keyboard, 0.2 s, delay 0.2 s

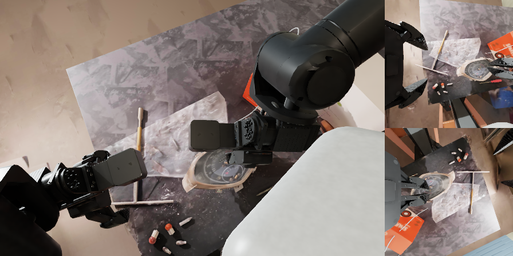R 86 623 154, -18 98 13, 0 -13 99, 9. L -154 619 72, 21 97 15, 34 7 -94, 92. Camera 772, 0 95 32, 100 0 0

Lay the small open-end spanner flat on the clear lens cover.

R> d13 f1 w8 k3 e6 l1 z25 L> x1
